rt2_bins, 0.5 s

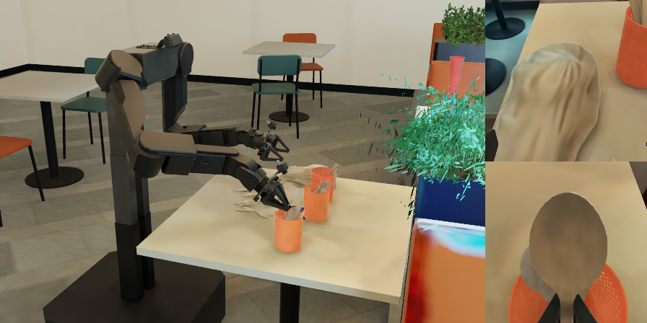R 599 -259 134, 79 -4 -61, -5 -100 1, 8. L 440 251 117, 92 5 -38, 4 -100 -2, 99. Camera 1003 -1722 833, -33 88 -34, 94 35 0

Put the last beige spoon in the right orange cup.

0 128 129 128 128 128 128 244 128 128 128 128 128 128 3
